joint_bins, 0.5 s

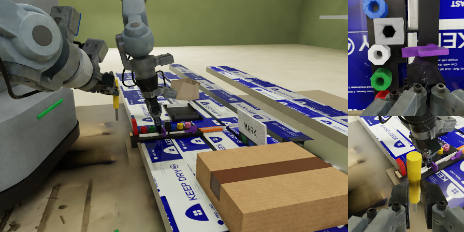R joints -73 17 -14 116 29 10 -22, 237 -85 277, 23 84 -49, 97 -26 0, 13. L joints 11 -58 74 -99 -130 -10 -65, 337 85 101, 19 5 -98, 26 -97 0, 0. Camera 379 -722 448, 1 94 -34, 100 -1 0

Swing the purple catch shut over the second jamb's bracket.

128 128 128 128 128 128 128 0 120 129 123 112 123 124 112 0
